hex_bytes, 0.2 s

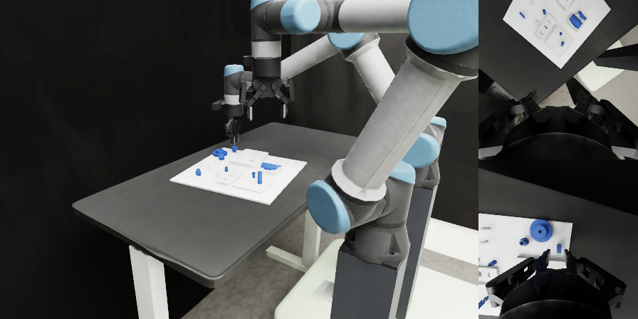R -22 462 1411, 0 100 0, 38 0 93, 32. L 74 239 931, 3 100 -3, 98 -2 22, 85. Camera 527, 0 37 93, 100 0 0

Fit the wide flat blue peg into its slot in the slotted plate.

7FF8028058008008009F4800800800800800800005
